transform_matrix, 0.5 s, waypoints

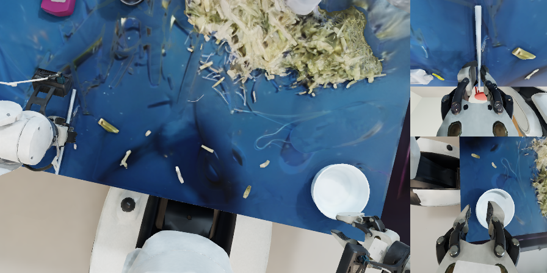R 152 -281 100, 16 65 -75, 98 0 21, 36. L 205 341 19, 0 0 -100, 0 -100 0, 6. Camera 295 69 855, -3 -5 -100, 23 -97 4
right matrix: -0.134 0.978 0.157 0.152 0.763 0.001 0.646 -0.281 0.632 0.206 -0.747 0.100; gripper: 0.036
left matrix: 1.000 0.004 0.002 0.205 0.004 -1.000 -0.003 0.341 0.002 0.003 -1.000 0.019; gripper: 0.006

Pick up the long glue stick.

right matrix: -0.134 0.978 0.157 0.152 0.763 0.001 0.646 -0.281 0.632 0.207 -0.747 0.101; gripper: 0.035
left matrix: 1.000 0.009 0.005 0.206 0.009 -1.000 -0.002 0.342 0.005 0.002 -1.000 0.011; gripper: 0.001
